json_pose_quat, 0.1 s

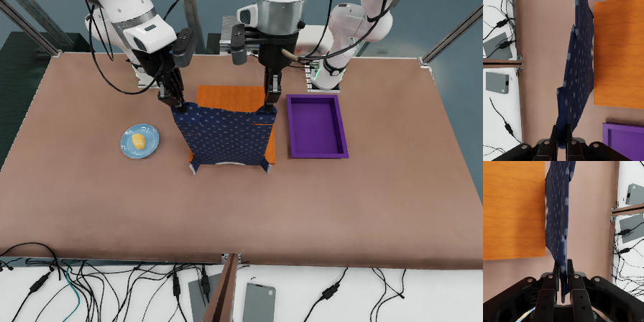R 520 -148 470, 29 18 -94, 96 1 30, 13. L 535 96 505, 32 0 -95, -95 0 -32, 11. Camera 838 29 932, -32 -1 -95, -2 100 0
{"right": {"position": [0.520, -0.148, 0.470], "rotation": [0.041, 0.684, 0.709, 0.168], "gripper": 0.013}, "left": {"position": [0.535, 0.096, 0.505], "rotation": [0.117, -0.696, 0.699, -0.116], "gripper": 0.011}}

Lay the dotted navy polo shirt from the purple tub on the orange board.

{"right": {"position": [0.488, -0.149, 0.469], "rotation": [0.057, 0.684, 0.706, 0.176], "gripper": 0.000}, "left": {"position": [0.492, 0.109, 0.496], "rotation": [0.113, -0.700, 0.695, -0.115], "gripper": 0.000}}
